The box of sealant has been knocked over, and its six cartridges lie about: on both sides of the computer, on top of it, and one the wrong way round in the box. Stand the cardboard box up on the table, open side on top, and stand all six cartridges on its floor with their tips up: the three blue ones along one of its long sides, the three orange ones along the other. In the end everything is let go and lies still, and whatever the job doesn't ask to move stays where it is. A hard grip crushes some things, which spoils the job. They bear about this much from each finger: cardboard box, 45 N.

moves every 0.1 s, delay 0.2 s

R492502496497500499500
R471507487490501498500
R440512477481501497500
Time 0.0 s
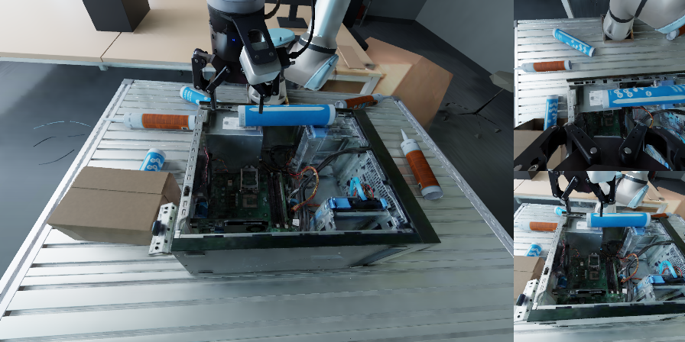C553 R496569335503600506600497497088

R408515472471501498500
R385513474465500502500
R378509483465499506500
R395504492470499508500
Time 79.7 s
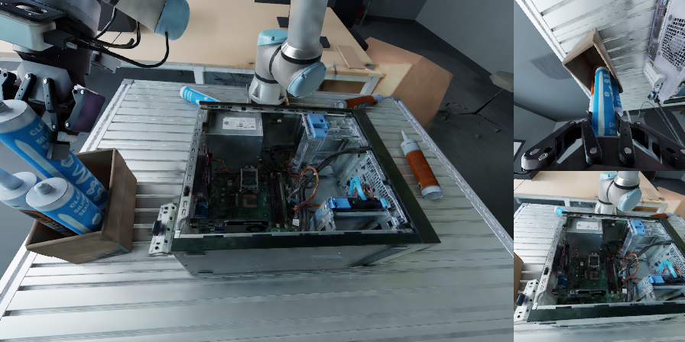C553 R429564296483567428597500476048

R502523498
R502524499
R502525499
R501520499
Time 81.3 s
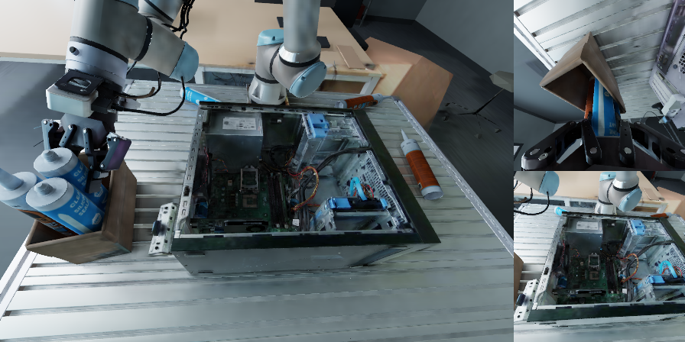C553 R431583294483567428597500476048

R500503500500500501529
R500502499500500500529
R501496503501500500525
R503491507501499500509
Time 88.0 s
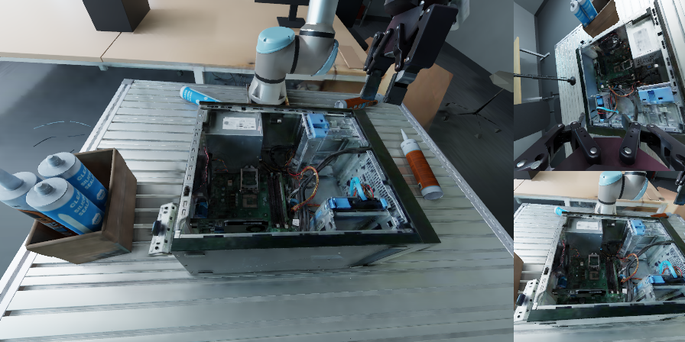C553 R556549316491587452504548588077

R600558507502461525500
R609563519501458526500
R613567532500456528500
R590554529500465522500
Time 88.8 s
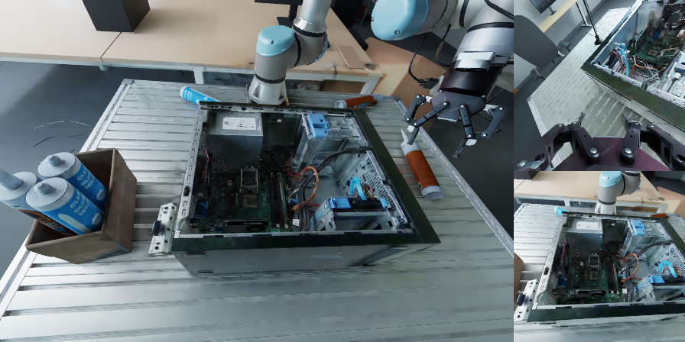C553 R606579325488584447430531565076

R579555564495466522500
R578557572494464523500
R573556575494465522500
R562550572494469520500
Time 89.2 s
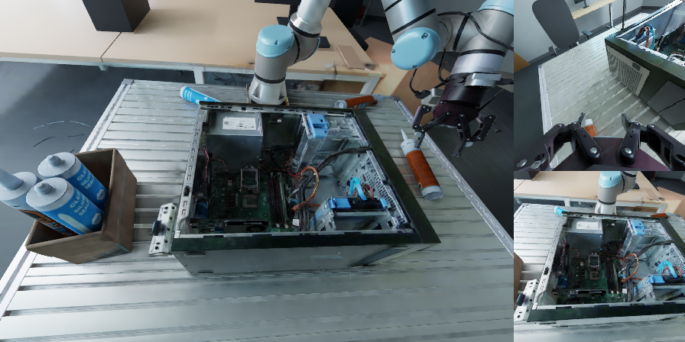C553 R626592338489580441410517541076

R549542562495474516500
R534530547496481512500
R521520531497488508500
R511512518498493505500
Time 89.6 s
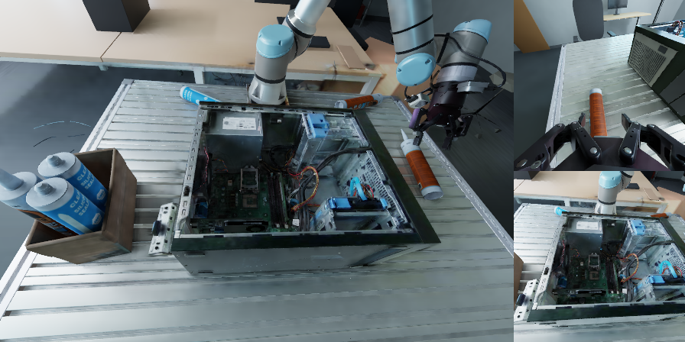C553 R641603355492576435401504516076

R505507509499496502500
R502504504
R501502502
R500502502
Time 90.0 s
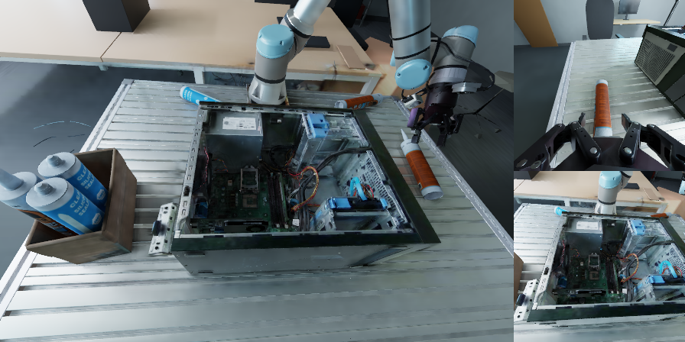C553 R643605359493574433401500510076

R499502501
R499502501
hold
hold
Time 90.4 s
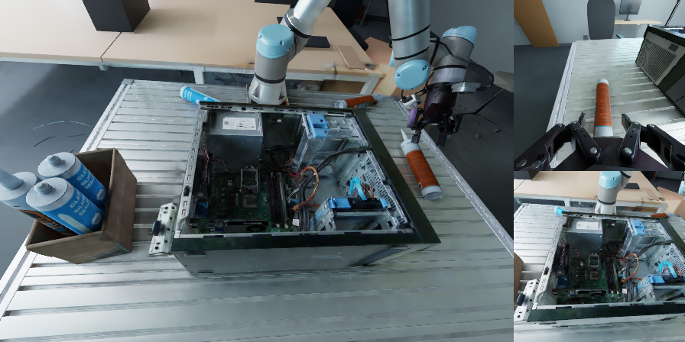C553 R643606359494574433400500510076

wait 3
R500505499
R500511498
R500517497
R500515498
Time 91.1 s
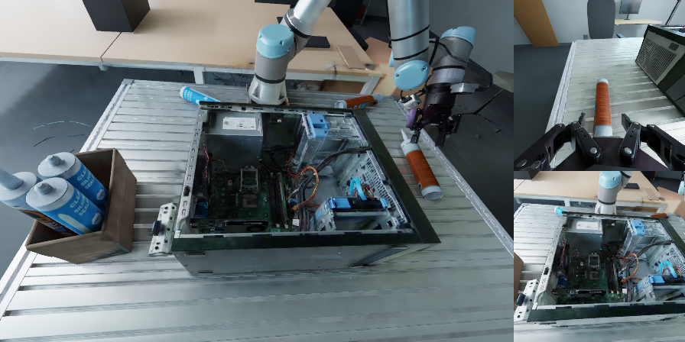C553 R643606359494574434400500510076

R500517498
R499519498
R499521498
R499517498
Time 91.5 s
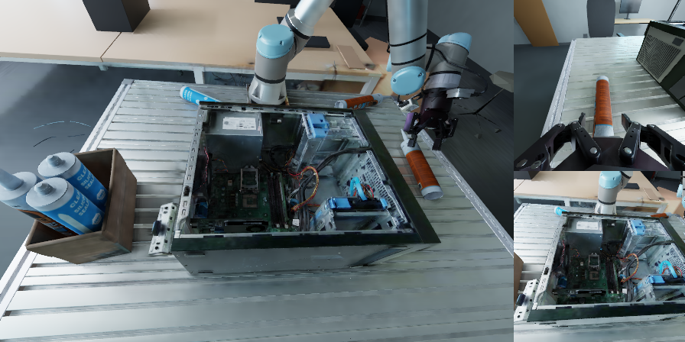C553 R643610359494574434400500510076

R500518499
R500519499
R500520500
R500517500
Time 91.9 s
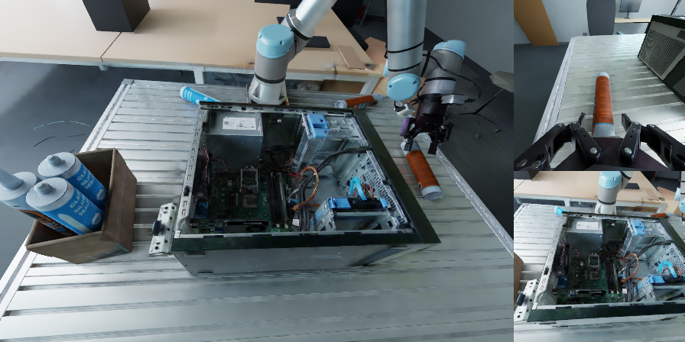C553 R643615358494574434400500510076

R500515500500501500490
R500512500500501500490
R500508500500501500479
R500504500500500500479
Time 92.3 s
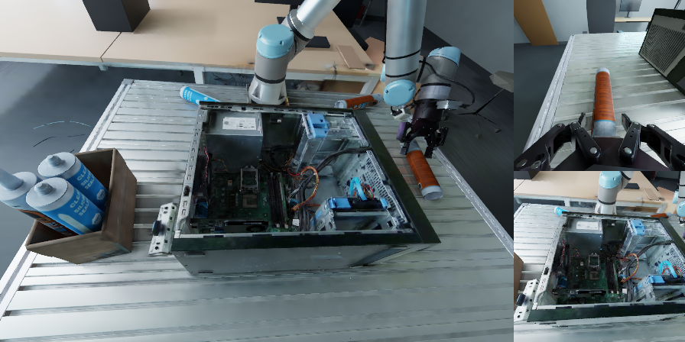C553 R643619358493575434401500510076

R501501499499500500478
R501498499499500500483
R501497499499500500482
R501496500500500500488
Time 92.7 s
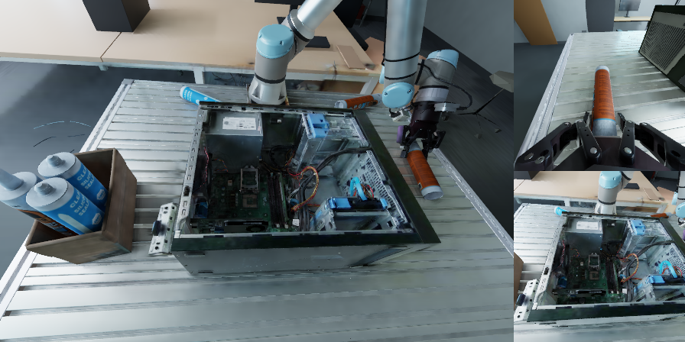C553 R643620358493574434401500510055

R501495500500500500484
R501494500500500500487
R501488500500500500489
R501483500500500500489
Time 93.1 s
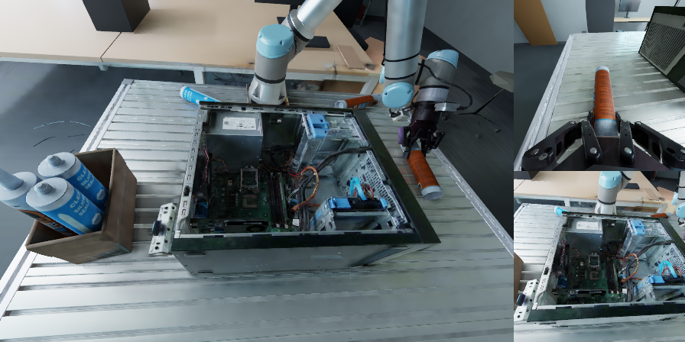C553 R643620358493574434401500511048

R501478500500500500489
R501475500
R501473500
R501477500
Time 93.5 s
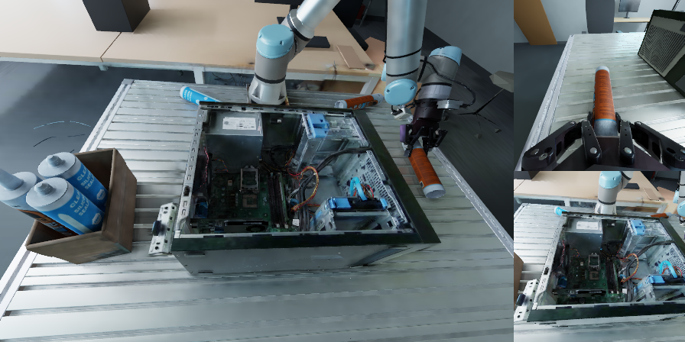C553 R643617358492575434401499511048

R501483500
R501488500
R501492500
R501495500
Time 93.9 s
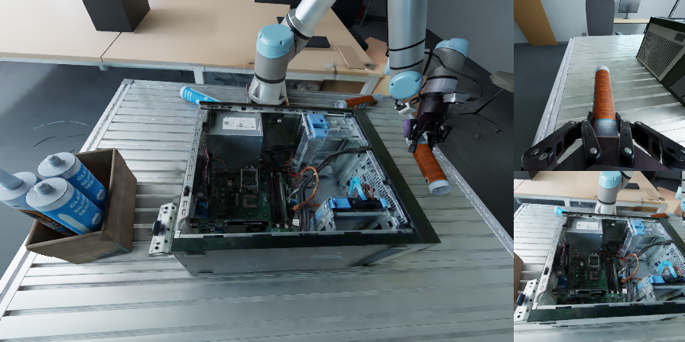C553 R643612358492575434401499511048

R501496500
R501498500
hold
hold
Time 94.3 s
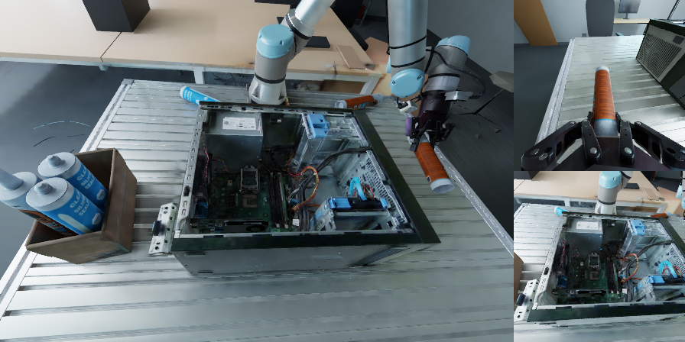C553 R643611358493574434401500511048

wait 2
R497496493500501500490
R489483477500505500490
R475462453500510500490
R455436426500517500490
R431411405500523500490
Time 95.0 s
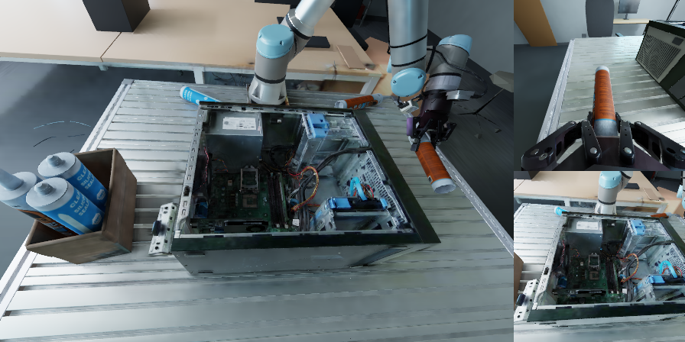C553 R642609355491574434401500513048

R440424421500520500490
R418408415500524500490
R436431439500518500490
R412413434500522500490
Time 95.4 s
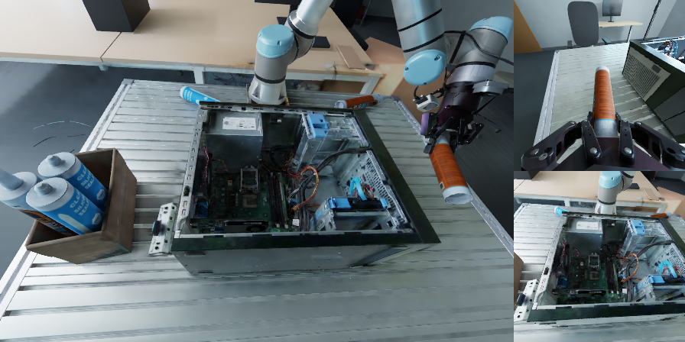C553 R628590335480574436404500529048

R430433452500517500490
R405415449500521500490
R425435463500516500490
R402419464500520500490
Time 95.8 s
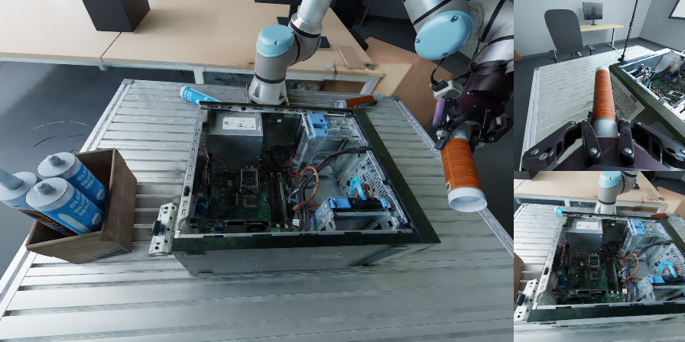C553 R610572321470574440410500544048

R424438476500515500490
R407426480500518500490
R400422487500519500490
R419438492500516500490
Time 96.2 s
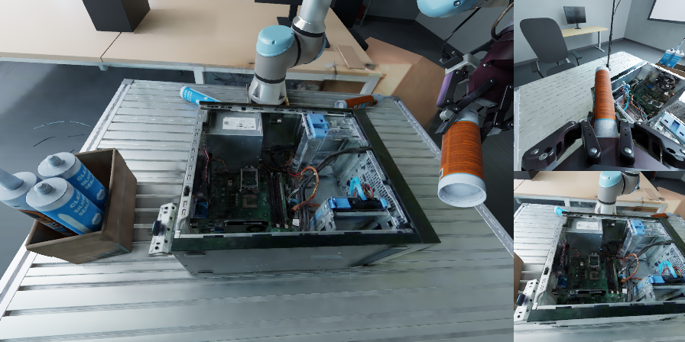C553 R589554313462574445418500557048

R422441498500515500490
R440455502500512500490
R457469503500508500490
R473480502500505500490
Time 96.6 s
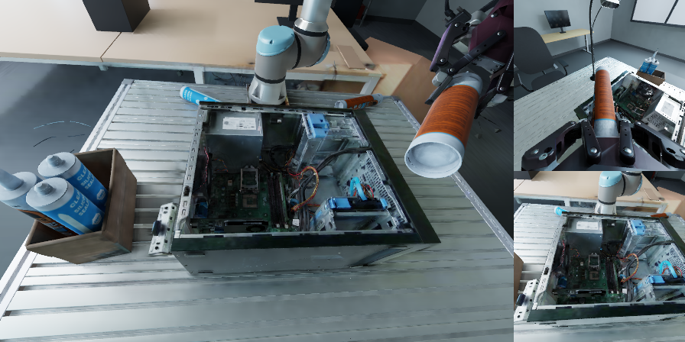C553 R569539311455574451426500568048

R485490501
R492495501
R496498500
R498499500
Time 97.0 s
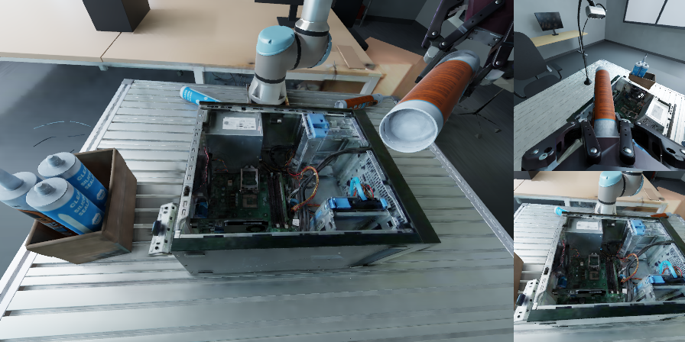C553 R563534311453574452429500571048

hold
hold
hold
hold
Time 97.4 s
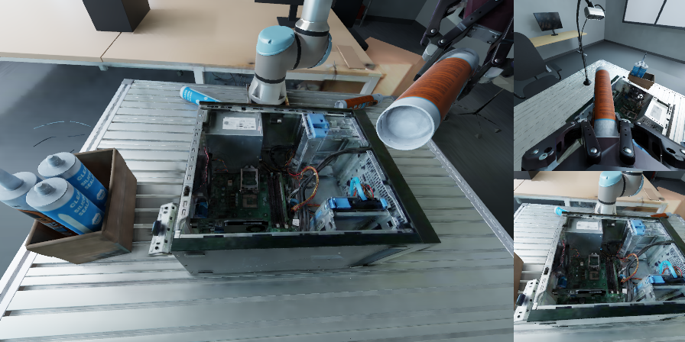C553 R563534311453574453429500571048

R498501499501501500490
R491504496502503499490
R479508491504506497490
R464514486507510494490
R448519482510514491490
R433523479512518487490
R418526479514521484490
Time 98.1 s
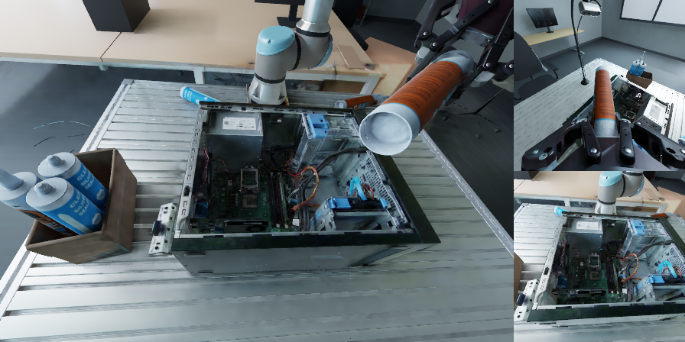C553 R557535309453578458434499575048

R406528481515525480490
R395529485515528477490
R386528491515532474490
R380525497513534471490
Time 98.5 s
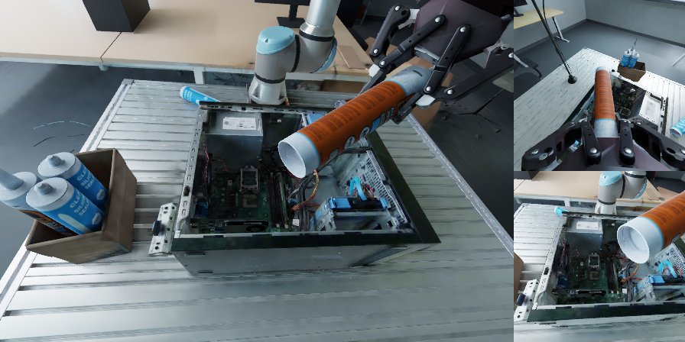C553 R536542304458588477448498586048

R376521504511537469490
R375517511508539467490
R375512518505540466490
R376507524502541465490
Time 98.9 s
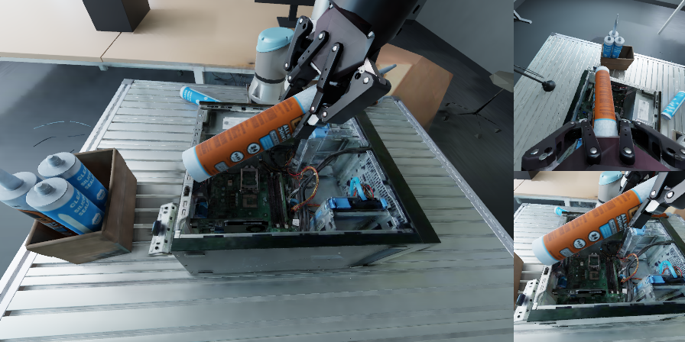C553 R507547303477597496475498597048

R379501529498541466490
R383496533495541467490
R389492536493540469490
R396488538491538472490
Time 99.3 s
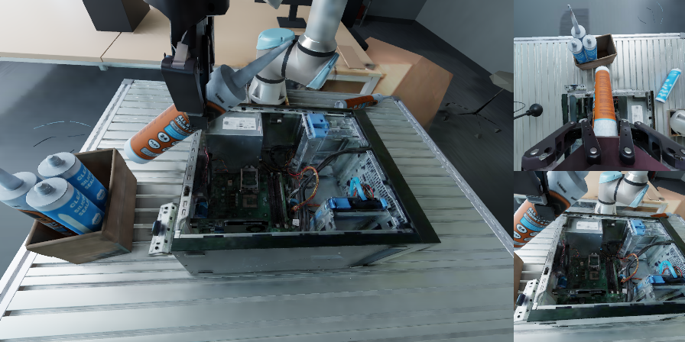C553 R478549309505600501508499600048

R405486538491535475490
R415485536490532478490
R427486533491528482490
R441488528492522486490
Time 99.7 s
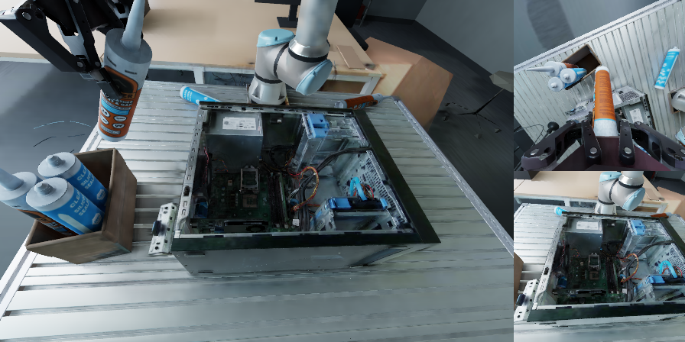C553 R453546318526596489538500592048

R457491521494516490490
R472495514496510493490
R484498508498506496490
R492500504499503498490
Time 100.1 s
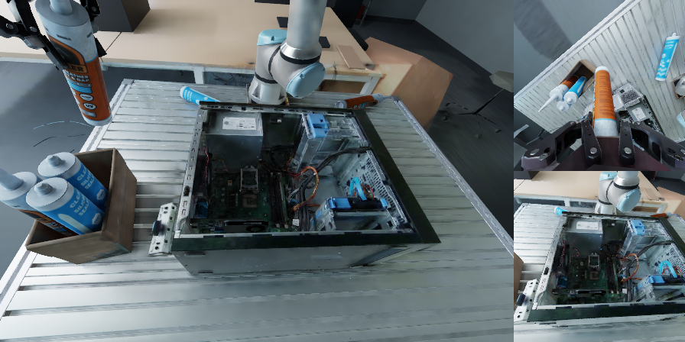C553 R440543324534591477554501584048

R496500502
R498501500
hold
hold
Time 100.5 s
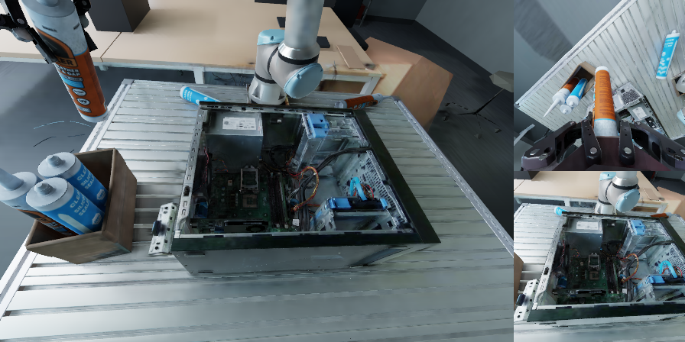C553 R438542325534591476556501583048

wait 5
R497501493498501497490
R485505475493504490490
R469511452486508482490
R452516435480512474490
R442518428478515471490
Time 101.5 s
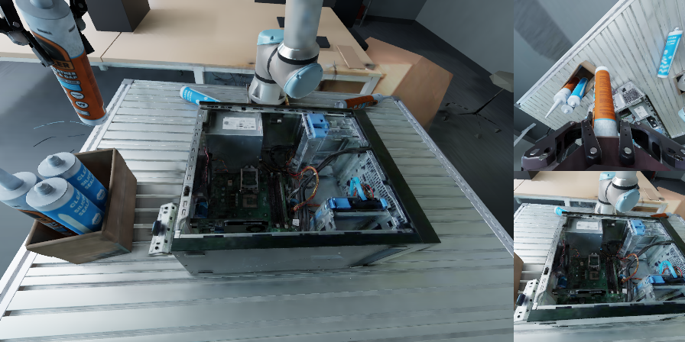C553 R436543322538588472558501582048

R445516438480514475490
R458512456486511482490
R473508474491507489490
R485504486495504494490
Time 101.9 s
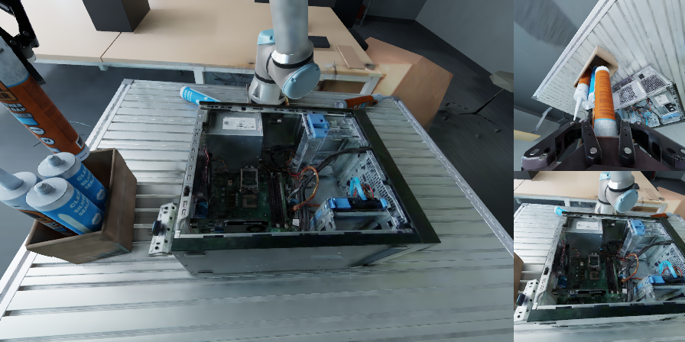C553 R423547306552572453567500574048

R493502494498502497490
R496501497
hold
hold
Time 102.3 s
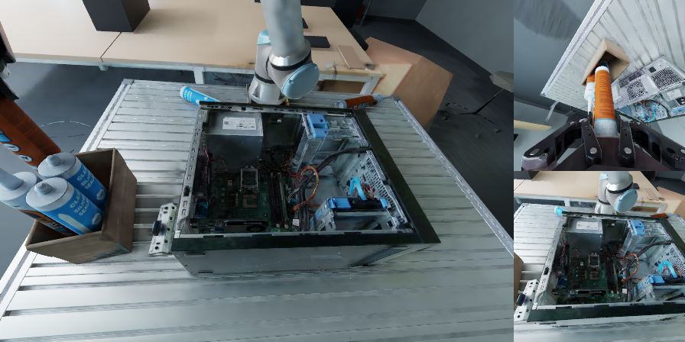C553 R420548302554567449569500572048

hold
hold
hold
hold
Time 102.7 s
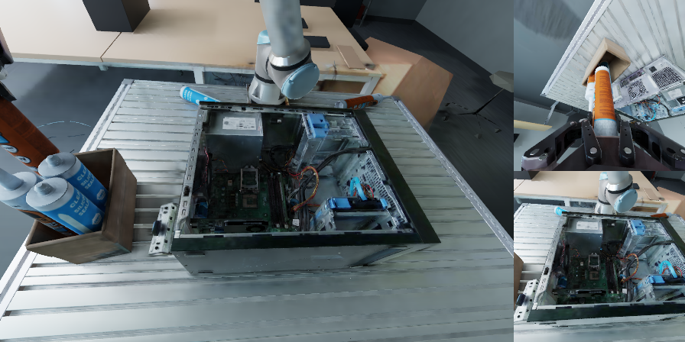C553 R419548302554567449569499572048

R505501497
R509502492
R511503490
R511508491
R508513493
R505518496
R503521498
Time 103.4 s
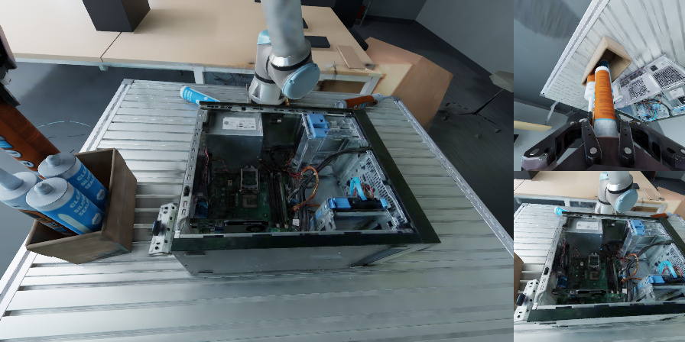C553 R421550300554567449569499572048

R502521499
R501522498
R501523498
R501524498
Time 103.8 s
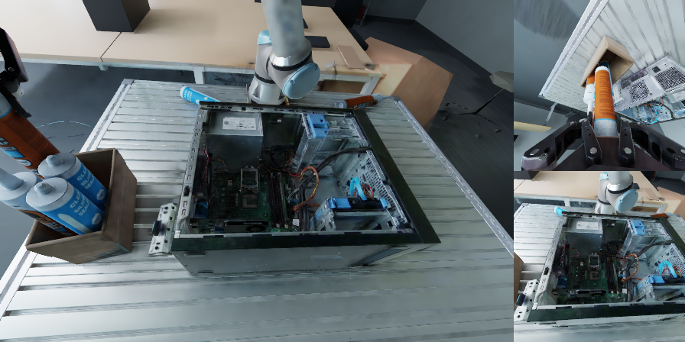C553 R422555300554567449569500572048

R501525498
R501526498
R501526498
R501521498
